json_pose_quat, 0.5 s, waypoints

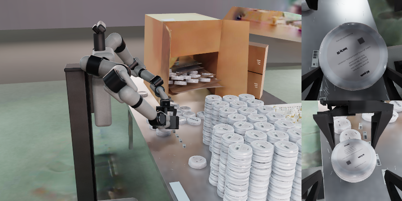R 311 -174 161, 16 86 -48, 98 -18 0, 89. L 327 -94 128, -8 -60 -79, -99 16 -2, 83. Camera -7 -1744 876, 14 93 -34, 99 -15 0
{"right": {"position": [0.311, -0.174, 0.161], "rotation": [0.327, -0.662, -0.549, -0.392], "gripper": 0.089}, "left": {"position": [0.327, -0.094, 0.128], "rotation": [0.240, 0.610, -0.723, 0.216], "gripper": 0.083}}

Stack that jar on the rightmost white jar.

{"right": {"position": [0.310, -0.173, 0.161], "rotation": [0.327, -0.661, -0.550, -0.392], "gripper": 0.090}, "left": {"position": [0.325, -0.095, 0.131], "rotation": [0.245, 0.607, -0.725, 0.213], "gripper": 0.041}}
